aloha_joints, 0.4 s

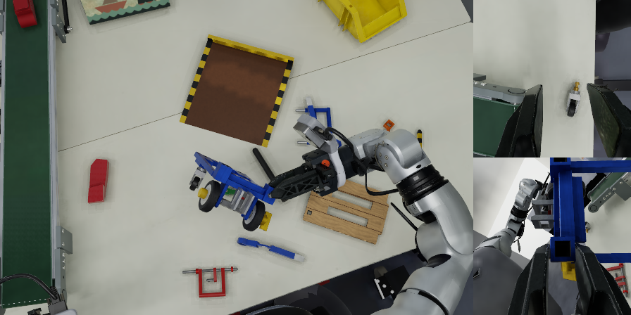R joints -49 -60 28 17 83 60 74, 261 -85 202, -6 100 4, 57 7 -82, 18. L joints 31 85 48 -13 -21 2 -92, 176 268 127, 12 -38 -92, -99 -2 -12, 35. Camera 78 37 947, 32 -11 -94, -33 -94 0
[0.540, 1.482, 0.838, -0.233, -0.374, 0.032, -1.602, 0.43, -0.858, -1.049, 0.489, 0.304, 1.453, 1.047, 1.297, 0.22]

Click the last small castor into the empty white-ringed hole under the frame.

[0.664, 1.516, 0.840, -0.162, -0.234, -0.185, -1.568, 0.41, -0.858, -1.049, 0.489, 0.304, 1.453, 1.047, 1.297, 0.00]
